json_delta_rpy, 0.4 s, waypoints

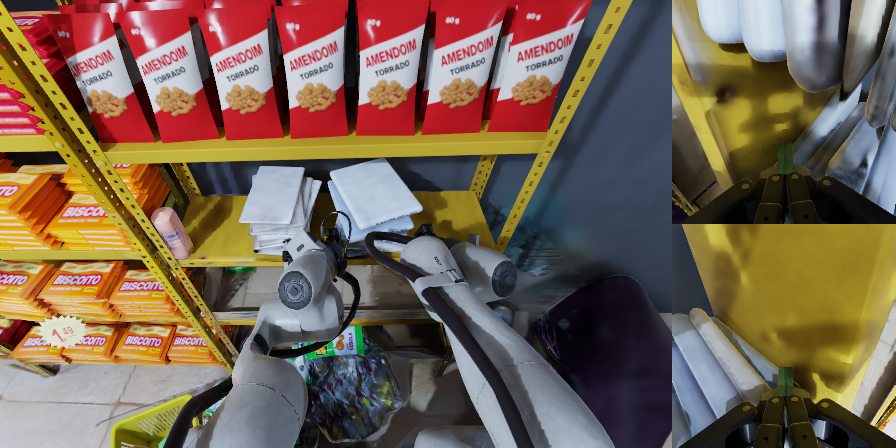R 499 -279 16, 76 24 -60, -63 6 -78, 0. L 512 -77 15, 75 -29 -59, 61 -5 79, 0. Camera -62 -47 752, 66 -3 -75, -8 -100 -3

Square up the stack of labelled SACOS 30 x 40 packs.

{"right": {"position": {"x": -2.8, "y": 14.4, "z": 2.3}, "rotation": {"roll": 0.0, "pitch": -0.1, "yaw": 0.0}}, "left": {"position": {"x": -6.5, "y": -16.9, "z": 3.5}, "rotation": {"roll": 0.4, "pitch": -0.1, "yaw": 0.1}}}
